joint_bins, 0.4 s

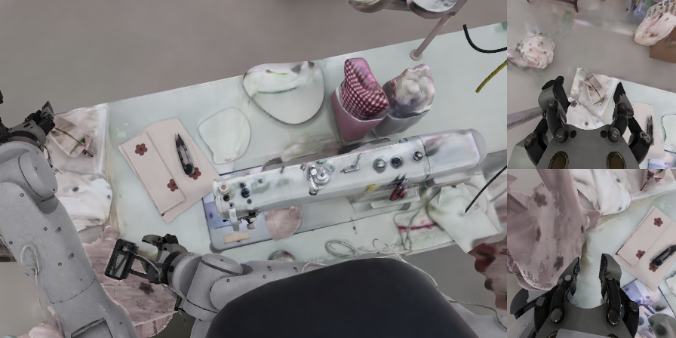R joints -61 -94 17 -97 -80 18 66, 268 240 102, 39 58 -72, 86 -51 5, 36. L joints 60 -78 -100 -95 82 4 -68, 578 412 201, 74 20 -64, 26 -97 0, 84. Camera 211 25 1006, 20 -4 -98, -22 -98 0

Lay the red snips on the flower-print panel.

126 136 126 124 133 121 114 76 128 128 128 128 128 128 128 180
